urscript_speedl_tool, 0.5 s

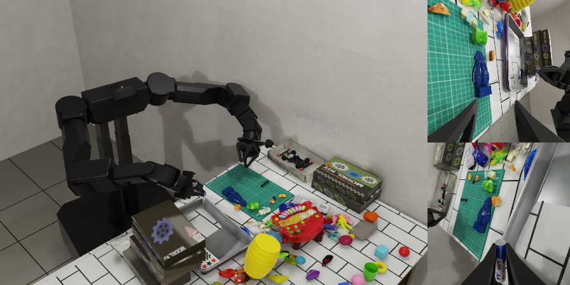R -44 1099 1276, 72 66 22, -34 62 -71, 12. L 124 1112 1480, -26 45 -86, -46 -84 -30, 44. Base. Camera 1225, 0 56 83, 100 0 0

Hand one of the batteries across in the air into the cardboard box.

speedl(in_tool([0.002, -0.033, -0.001, 0.53, 0.23, 0.37]), a=5) # right
rq_move(240) # right
speedl(in_tool([-0.083, 0.079, 0.096, -0.63, 0.03, -0.24]), a=5) # left
rq_move(143) # left
set_base([0.000, 0.000, 0.000])
